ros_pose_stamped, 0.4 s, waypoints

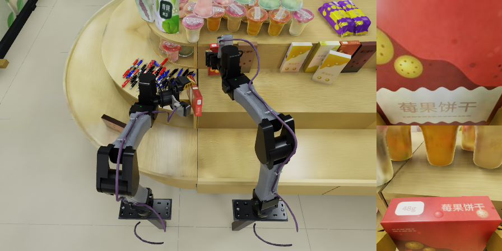R 570 -70 303, 97 12 -21, 12 -99 0, 73. L 374 41 276, 36 -92 -16, -32 4 -95, 73. Camera -162 34 944, 51 3 -86, 1 -100 -2
right_pose: {position: {x: 0.5700, y: -0.0703, z: 0.3031}, orientation: {x: -0.777, y: -0.047, z: -0.626, w: 0.039}}
right_gripper: {position: 0.0726}
left_pose: {position: {x: 0.3742, y: 0.0407, z: 0.2755}, orientation: {x: -0.247, y: 0.720, z: -0.649, w: 0.024}}
left_gripper: {position: 0.0727}

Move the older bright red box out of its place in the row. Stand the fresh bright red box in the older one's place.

right_pose: {position: {x: 0.5759, y: -0.0711, z: 0.3088}, orientation: {x: -0.769, y: -0.042, z: -0.636, w: 0.039}}
right_gripper: {position: 0.0515}
left_pose: {position: {x: 0.3693, y: 0.0374, z: 0.3148}, orientation: {x: -0.164, y: 0.701, z: -0.692, w: 0.038}}
left_gripper: {position: 0.0509}
